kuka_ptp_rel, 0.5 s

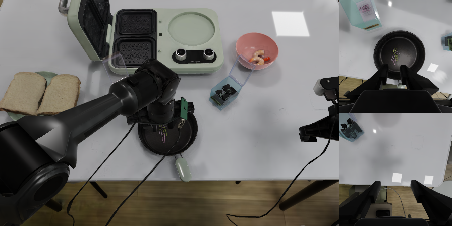R joints -12 73 -51 0 58 -16, 251 -337 141, 22 -6 -97, 8 -99 8, 70. L joints -44 114 -87 0 64 -53, 305 28 73, 5 0 -100, 21 -98 1, 26. Camera 17 10 680, 47 0 -88, -1 -100 0

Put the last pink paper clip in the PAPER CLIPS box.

L: PTP_REL {A1 0.06, A2 0.11, A3 -0.08, A4 -0.17, A5 0.04, A6 0.12}
L: GRIP(26.8)
